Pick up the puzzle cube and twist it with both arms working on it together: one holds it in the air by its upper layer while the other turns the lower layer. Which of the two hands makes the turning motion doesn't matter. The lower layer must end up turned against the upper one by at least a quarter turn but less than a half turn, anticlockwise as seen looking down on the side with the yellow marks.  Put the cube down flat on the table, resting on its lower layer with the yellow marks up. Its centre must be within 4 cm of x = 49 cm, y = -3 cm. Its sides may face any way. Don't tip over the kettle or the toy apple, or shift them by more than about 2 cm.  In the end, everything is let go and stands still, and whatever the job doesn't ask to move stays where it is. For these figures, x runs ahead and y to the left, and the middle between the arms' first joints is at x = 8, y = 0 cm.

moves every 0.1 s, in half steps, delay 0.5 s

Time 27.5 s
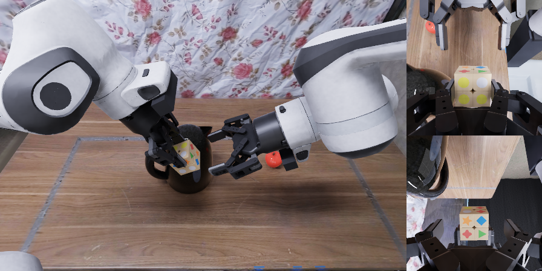C547 R501603325414550501499500400085e583509227 L487602325550587500499501400046e387531228

R466522500501500502484
R461528499500500500488
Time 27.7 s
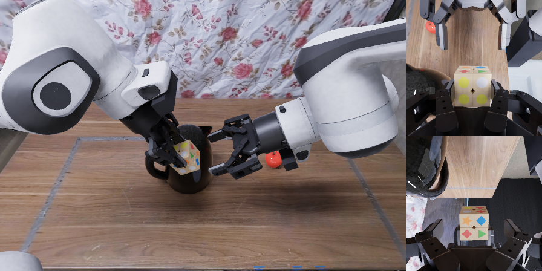C547 R501603324414550501499500400085e582509227 L487602325550587500499501400046e387531228

R480512503
R486504503
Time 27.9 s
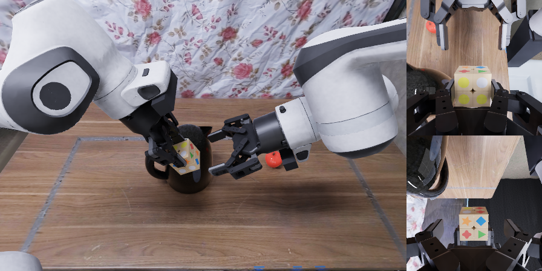C547 R501603324414550501499500400085e582509227 L487602325550587500500501400046e387531228

R485508501
R481512501
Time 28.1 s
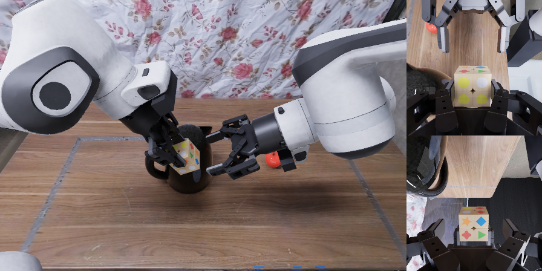C547 R499604324413549500500500400077e581509228 L487602325550587500500501400046e387531228

R484510502
R486504503
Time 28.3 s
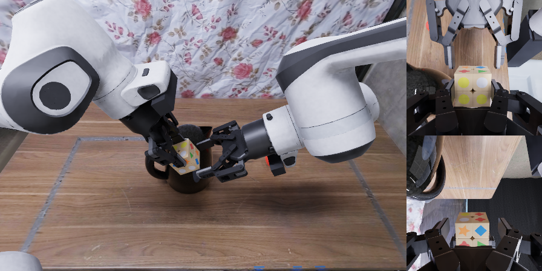C547 R495607324413550500500500400069e579508232 L487602325550587500500501400046e387531228

R487506500
R487508500
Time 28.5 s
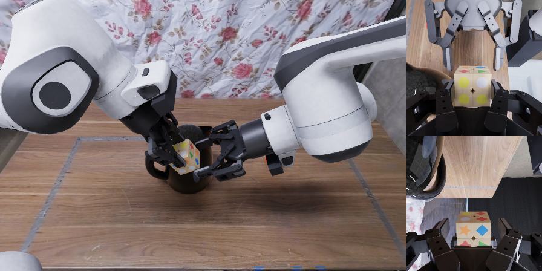C547 R494607324413549500500500400069e579508232 L487602325550587500500501400046e387531228

R488508502
R493504503
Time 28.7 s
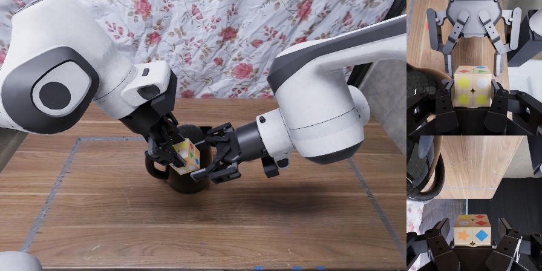C547 R492608324413549500500500400069e578508234 L487602325550587500500501400046e387531228

hold
hold
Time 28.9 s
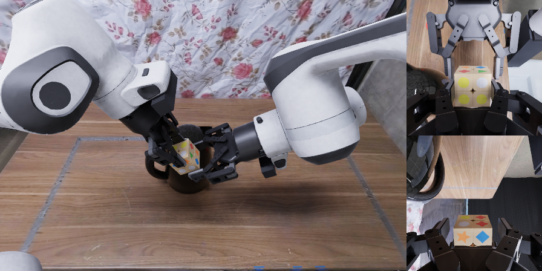C547 R491609324413549500500500400069e577508235 L487602325550587500500501400046e387531228

hold
hold
